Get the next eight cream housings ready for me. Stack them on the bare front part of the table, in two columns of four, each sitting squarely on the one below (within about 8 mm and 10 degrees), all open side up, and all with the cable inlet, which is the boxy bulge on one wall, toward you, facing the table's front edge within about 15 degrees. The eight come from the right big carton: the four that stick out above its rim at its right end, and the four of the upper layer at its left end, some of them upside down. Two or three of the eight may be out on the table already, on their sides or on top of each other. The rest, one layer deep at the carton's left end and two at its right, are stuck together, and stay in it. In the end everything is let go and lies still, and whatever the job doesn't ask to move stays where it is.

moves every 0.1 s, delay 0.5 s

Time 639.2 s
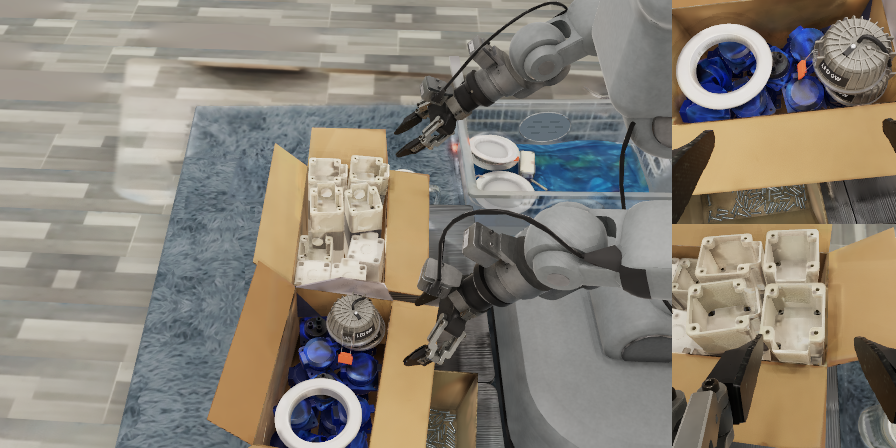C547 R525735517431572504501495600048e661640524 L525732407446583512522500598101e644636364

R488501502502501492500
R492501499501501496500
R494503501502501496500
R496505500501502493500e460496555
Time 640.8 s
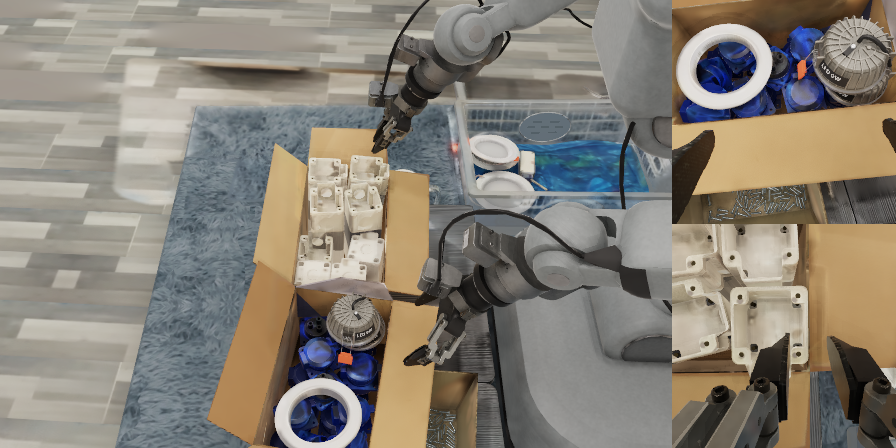C547 R516739520459590515508487599027e627647551 L525732407446583512522500598101e644636364

R493517504e478495516
R492516505
R494515502
R495512502e485497508
R496510501e483495511
R497506503
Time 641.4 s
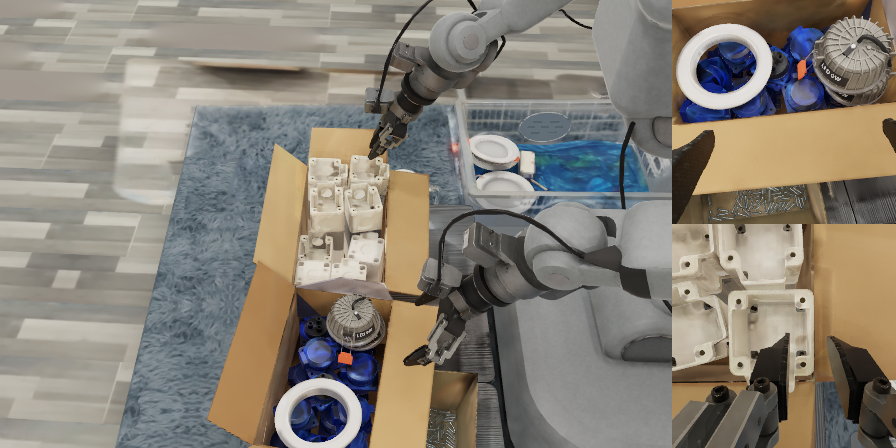C547 R514744521458590514507487599027e623647553 L525732407446583512522500598101e644636364

R498505501
R499502500500500500473
R500501499500500500473e495497505
R500500498500500501483e495497505
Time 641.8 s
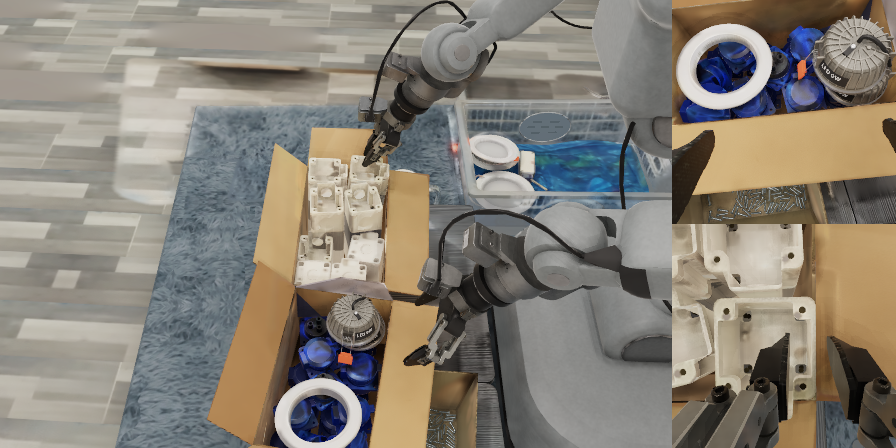C547 R512749521458590514507488599027e618646555 L525732407446583512522500598101e644636364

hold
hold
hold
R501493500
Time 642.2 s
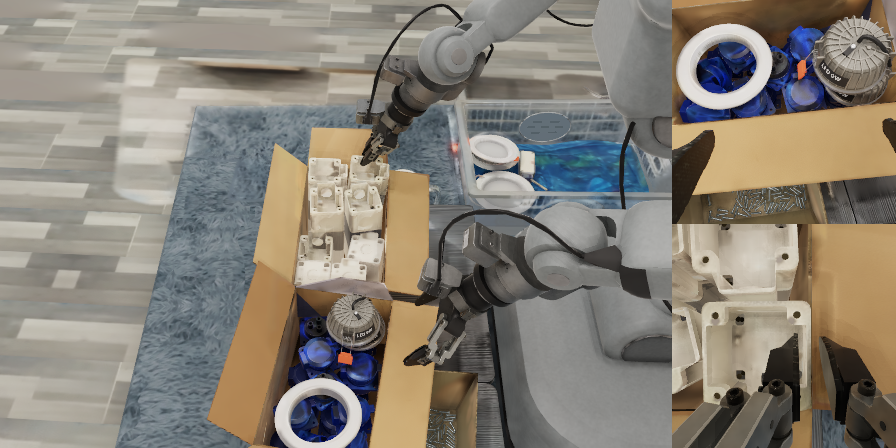C547 R511750521458590514507487599003e615645557 L525732407446583512522500598101e644636364

R502485499
R501479499
R500478499e494488516
R500478498e490486519
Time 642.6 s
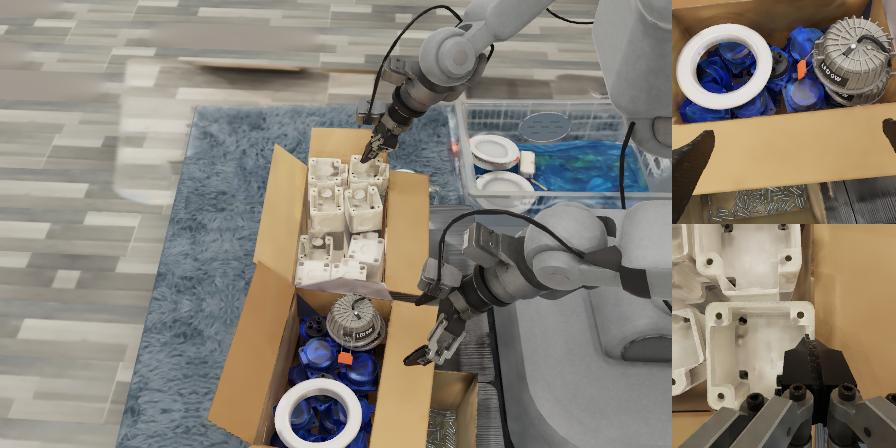C547 R511750521458589515507487599003e615644558 L525732407446583512522500598101e644636364

R498476497
R505476493499499500497
R511477493
R522485491497500499497e503484517
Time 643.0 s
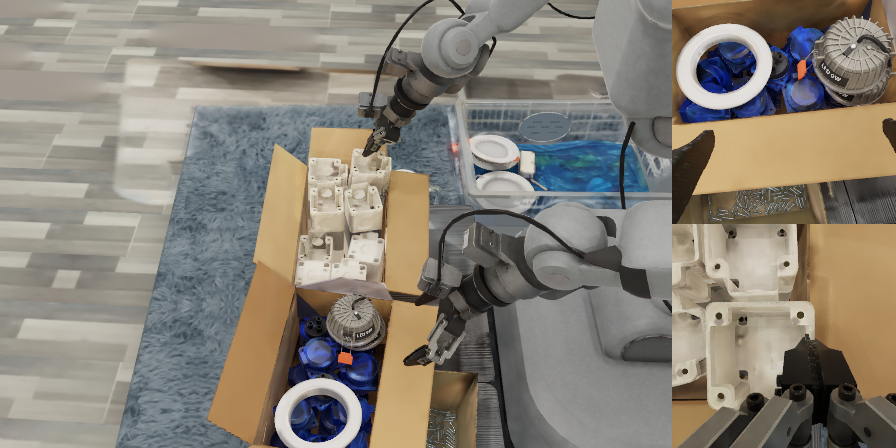C547 R513744521459590515508487599003e615643561 L525732407446583512522500598101e644636364

R531493486496499499497e504482519
R534497488
R536501485497499498497
R537504486497499498497
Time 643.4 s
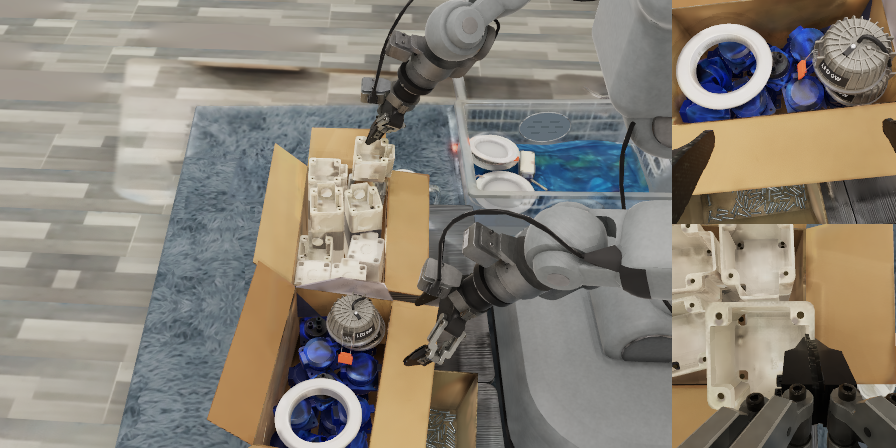C547 R516734520459590514507488599003e615637567 L525732407446583512522500598101e644636364

R537506487497500498497
R526504490e505493505
R524507491498499499497e504494505
R527510491498499499497
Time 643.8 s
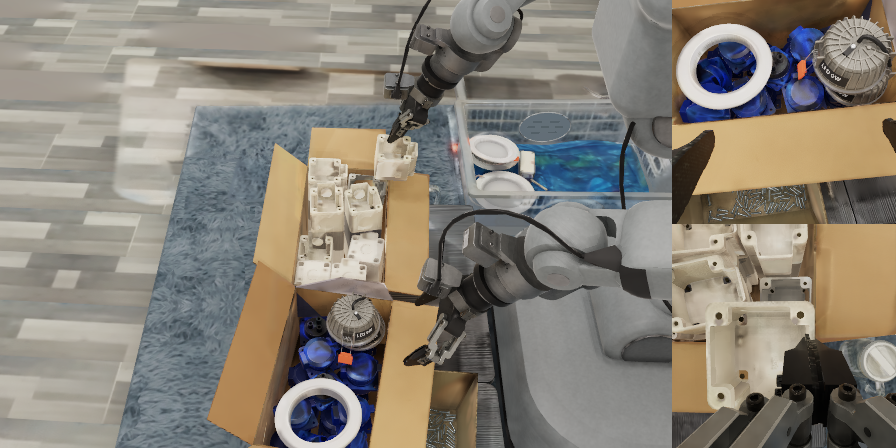C547 R528733515460591510506491599003e618633571 L525732407446583512522500598101e644636364

R536514487497499498497
R525509491
R522515494499500498497
R522521494498500499497
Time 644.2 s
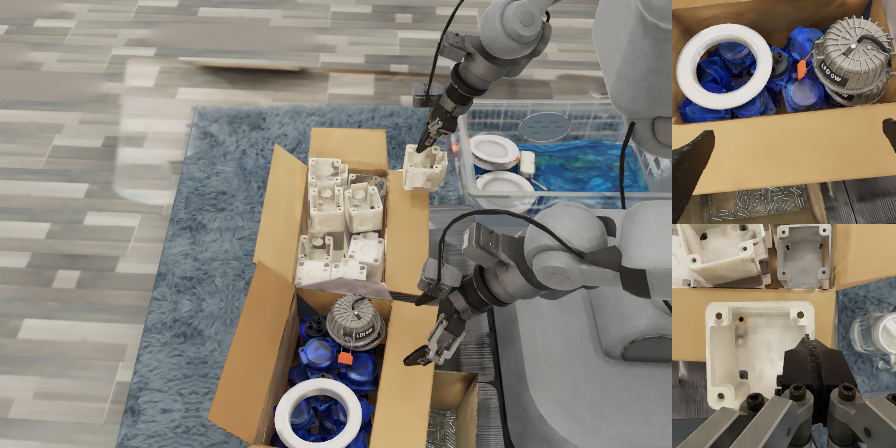C547 R539736511461592508505494600003e623631572 L525732407446583512522500598101e644636364

R530528491497500497497
R520518496
R509522498
R503530499
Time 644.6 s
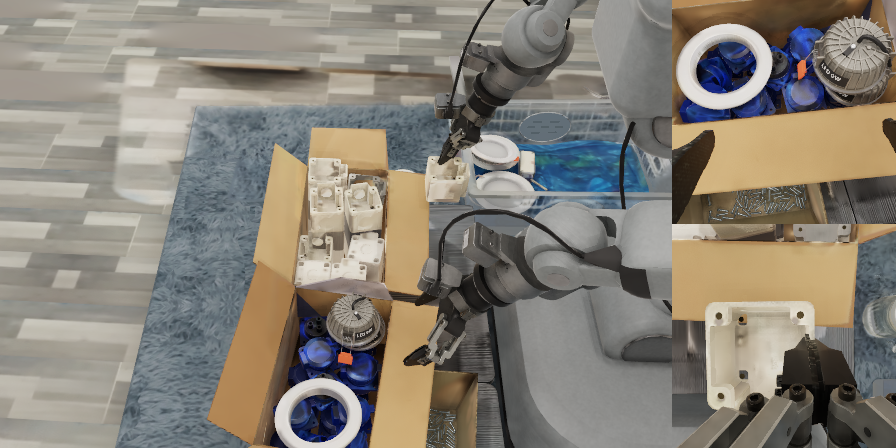C547 R547740508462593505504496600003e625630572 L525732407446583512522500598101e644636364

R505538500499500499497
R502525502
R500524503e502510489
R498528500e502513485
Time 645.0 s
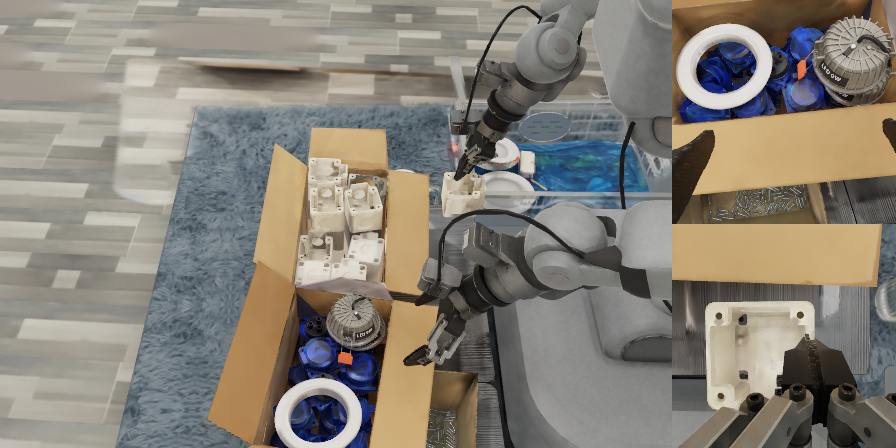C547 R555751505465594502504499600003e627632569 L525732407446583512522500598101e644636364

R501530502
R500525505
R498515503
R499512501
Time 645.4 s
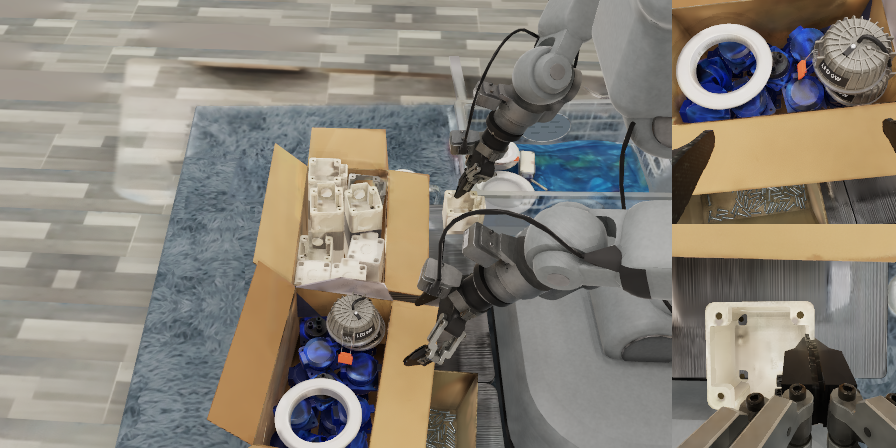C547 R555760505465594501503500600003e626636566 L525732407446583512522500598101e644636364

R499512500
R499511499
R499509500
R498508500
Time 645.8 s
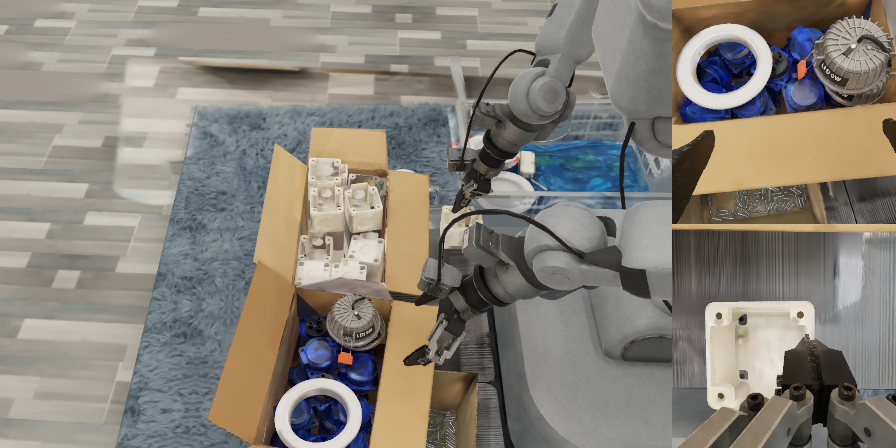C547 R556771505466594502504500600003e626640561 L525732407446583512522500598101e644636364

R499507500
R498507500
R498507499
R498505500
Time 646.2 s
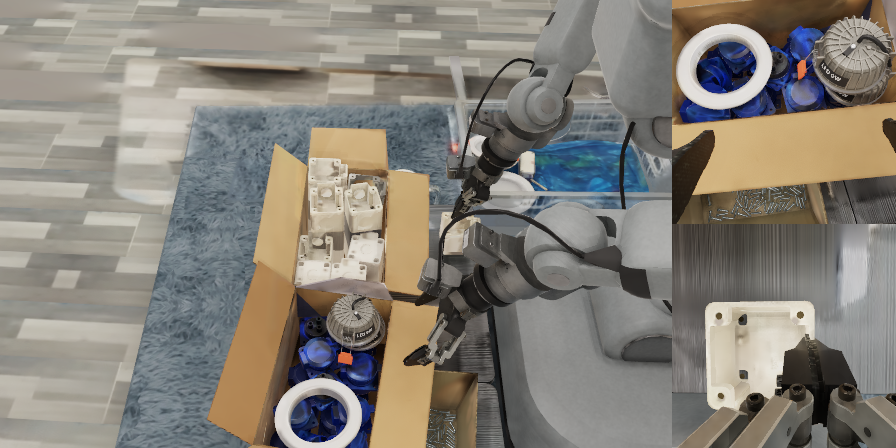C547 R556775505466594502504500600003e625642559 L525732407446583512522500598101e644636364

R499502500
hold
R498499498
R498499498
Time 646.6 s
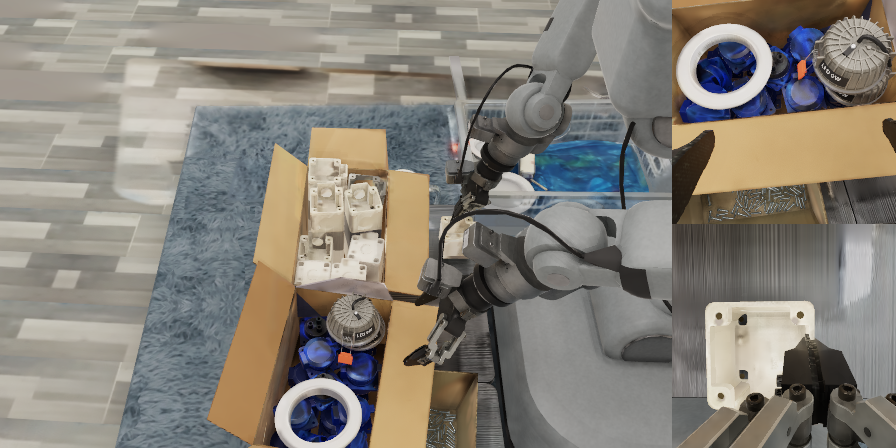C547 R556778505466594502504500600003e625643558 L525732407446583512522500598101e644636364

hold
hold
hold
hold
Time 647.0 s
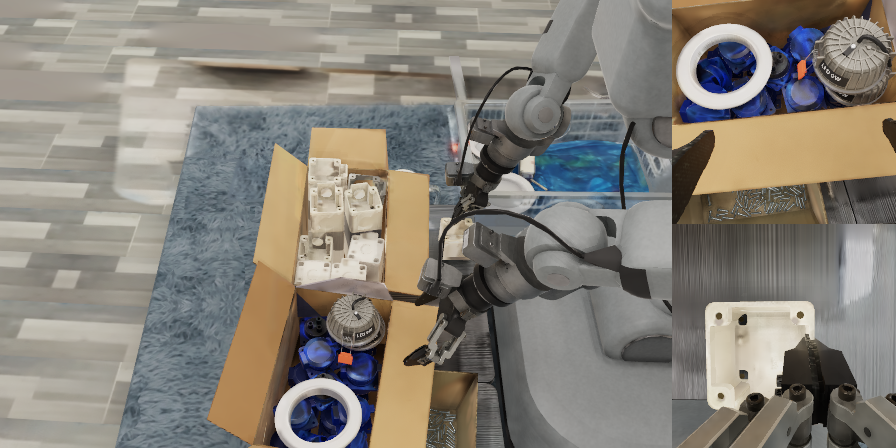C547 R556778506466594502504500600003e625644557 L525732407446583512522500598101e644636364

R499503500
R499506500
R500507501
R501506502
R501504501
R501503501
R500502500500500499522
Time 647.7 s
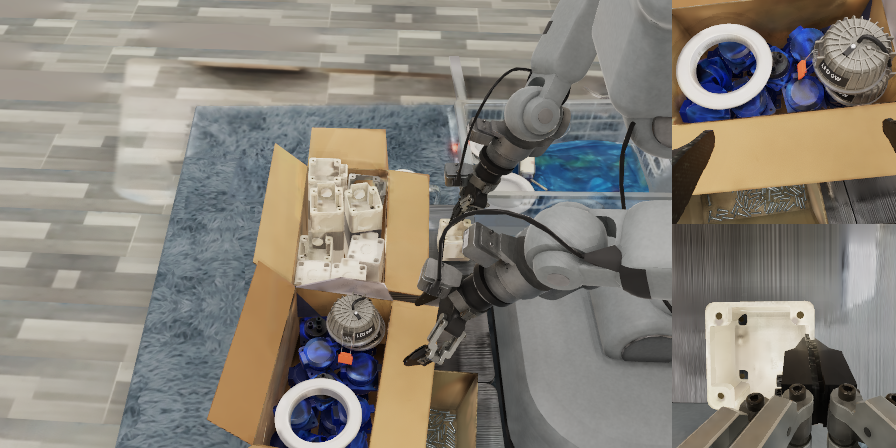C547 R555779505465594501504500600003e624644557 L525732407446583512522500598101e644636364

R500501501500500499522
R500500500500500500518
R501501501500500500505
hold
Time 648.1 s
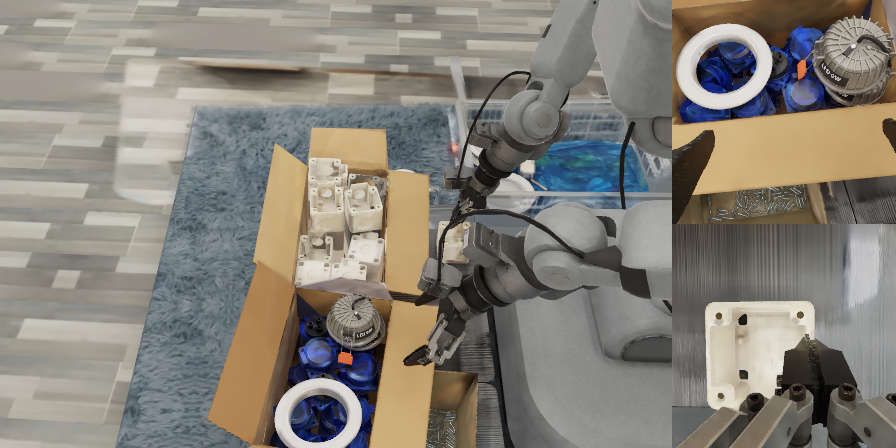C547 R555781505465594501504500600003e624645556 L525732407446583512522500598101e644636364

R502501501
hold
hold
hold
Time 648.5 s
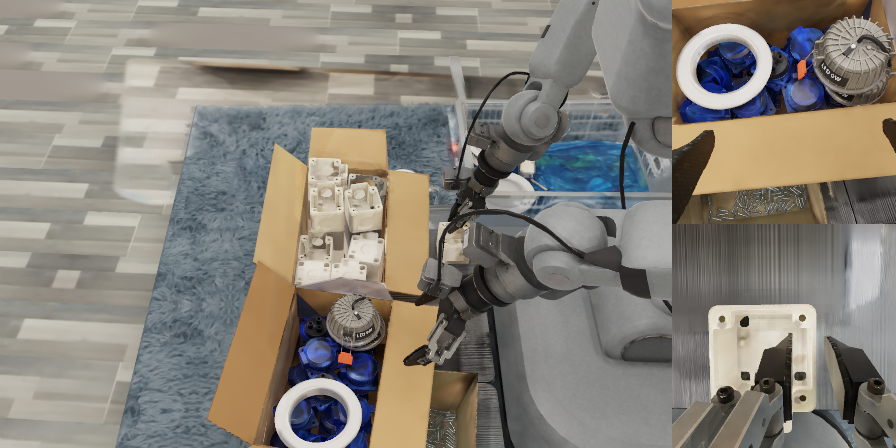C547 R555781505465594501504500600023e624645556 L525732407446583512522500598101e644636364

R501493500
R501485500
R500480499
R498479499
R498471499
R498463499
R487455499500500498500
R477451500500500496500
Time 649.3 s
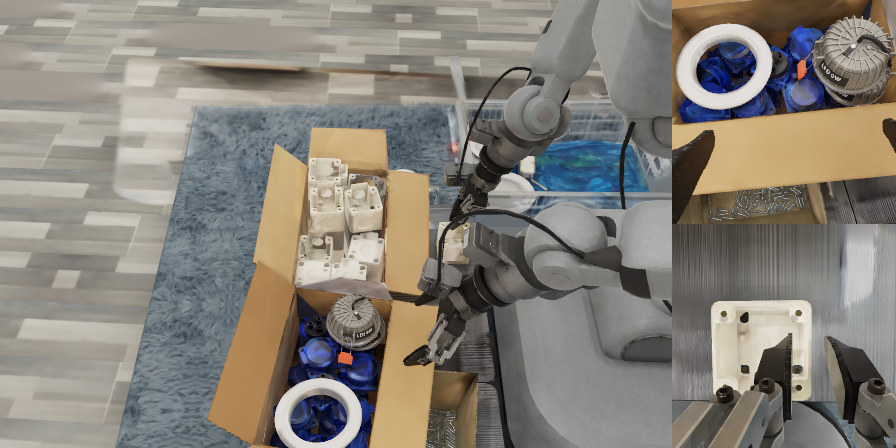C547 R556776505466594502503499600023e625642558 L525732407446583512522500598101e644636364

R456454503500501497500e488497507
R448462507500501496500e479503502
R449473508500501497500
R453479508501500498500
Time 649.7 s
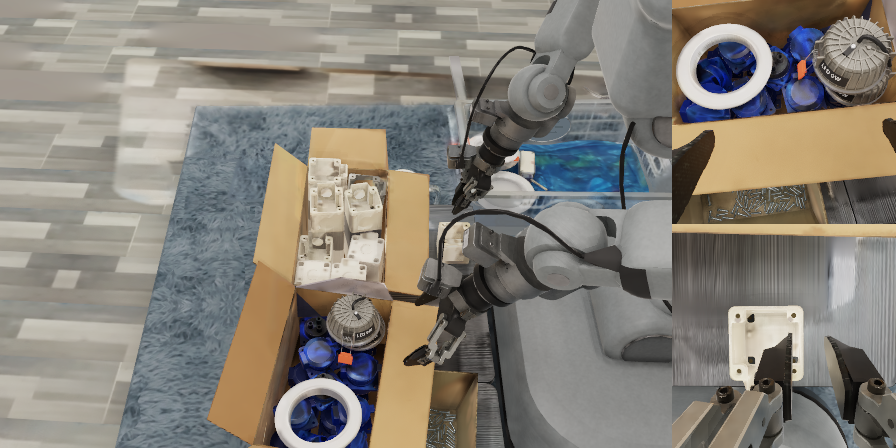C547 R556762507470595503503498600023e625638564 L525732407446583512522500598101e644636364

R460484507501500497500
R472489505e470496507
R471491506501501500500e466493509
R470492509502499497500
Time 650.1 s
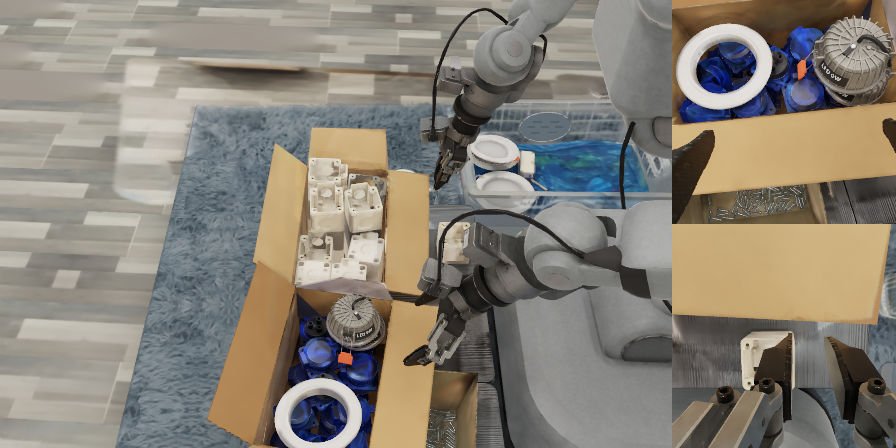C547 R541750509476597503503498600023e619637566 L525732407446583512522500598101e644636364

R460489508501500497500
R472492506
R472493506501501499500e469492504
R469494507501500497500e461490504
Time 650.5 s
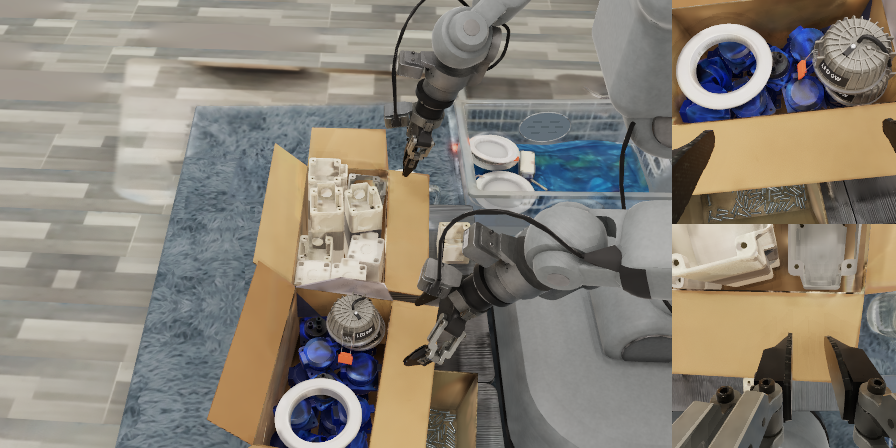C547 R531746511480598504503497600023e609638567 L525732407446583512522500598101e644636364

R456490513502500498500
R473494508
R476497505501500498500e468487502
R476499505501499497500e460482503
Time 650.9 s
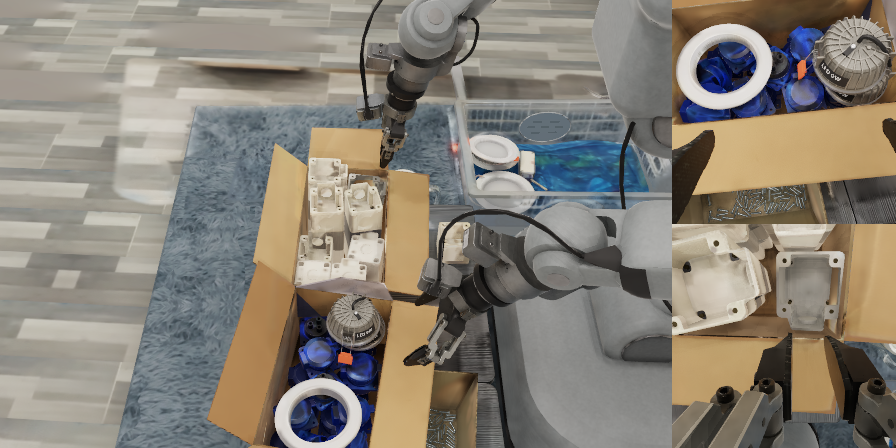C547 R521743513485599504503496600023e598638566 L525732407446583512522500598101e644636364

R468495511502500499500
R475497509501500498500
R483499503e474486499
R484499505501500499500
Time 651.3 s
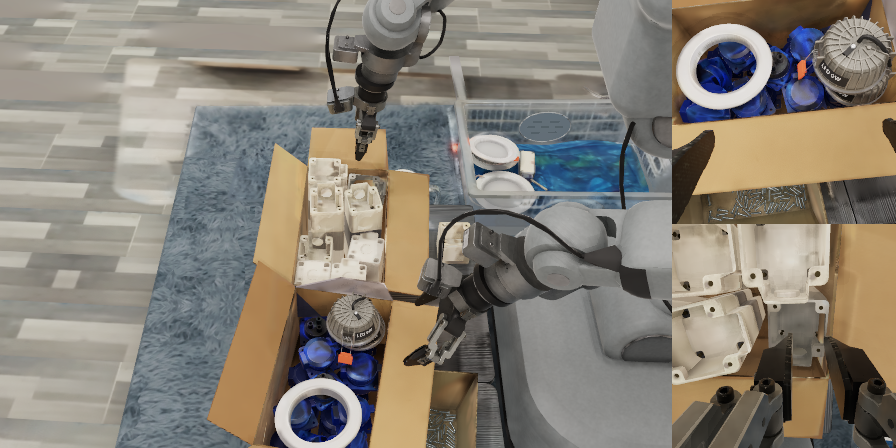C547 R508741515490599505503495600023e584633567 L525732407446583512522500598101e644636364

R488501504
R489502502
R491502502e482488499
R492501501501500499500e480486499
